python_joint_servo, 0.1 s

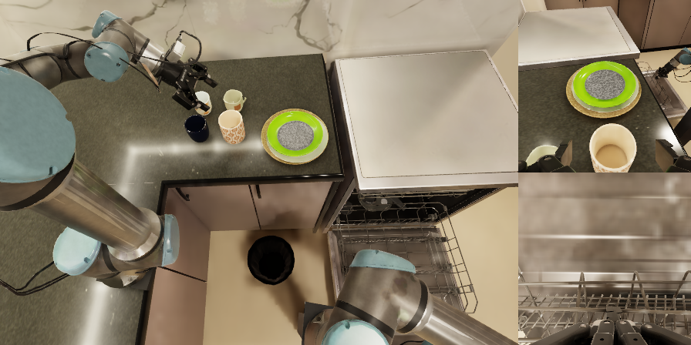R joints -21 9 90 -168 -60 -126, 195 -725 329, 55 20 -81, -34 94 0, 0. L joints -73 -93 -117 -76 48 -67, 502 205 1045, 11 -69 -72, -99 -16 0, 87. Camera 33 -155 1662, 40 21 -89, 33 -94 -7
right.servo_j([-0.362, 0.154, 1.564, -2.937, -1.040, -2.199])
right.gripper.move(0.000)
left.servo_j([-1.280, -1.624, -2.035, -1.333, 0.838, -1.161])
left.gripper.move(0.087)

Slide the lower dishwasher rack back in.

right.servo_j([-0.313, 0.163, 1.572, -2.976, -1.024, -2.147])
left.gripper.move(0.088)
